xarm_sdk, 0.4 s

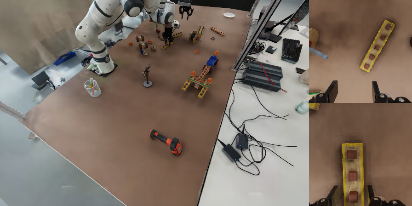R 314 56 24, 0 3 -100, 97 -23 0, 48. L 369 312 174, 0 1 -100, -100 2 0, 55. Camera 821 -1087 765, -29 48 -83, 87 49 -2
right.set_servo_cartesian([314.3, 55.8, 24.2, -179.8, -1.7, 76.7])
right.set_gripper_position(460)
left.set_servo_cartesian([368.9, 311.6, 173.7, -179.9, 0.6, -90.9])
left.set_gripper_position(529)

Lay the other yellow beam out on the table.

right.set_servo_cartesian([296.8, 19.6, 76.4, -179.9, -0.4, 76.6])
right.set_gripper_position(458)
left.set_servo_cartesian([342.4, 290.9, 127.3, -180.4, 0.0, -105.7])
left.set_gripper_position(522)
